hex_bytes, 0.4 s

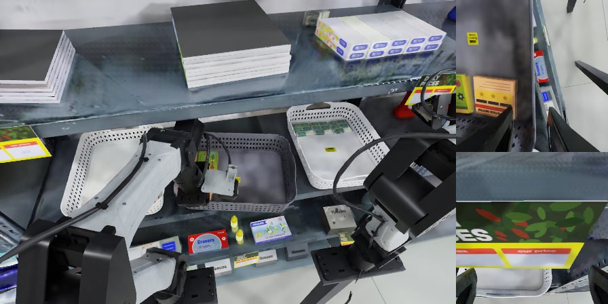R 453 347 444, -13 53 84, 99 -1 16, 98. L -59 557 350, 23 96 18, -6 20 -98, 33. Camera 662, 0 74 67, 100 0 0

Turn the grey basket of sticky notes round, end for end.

8008008008008008000008017FB8037EA80B801A78
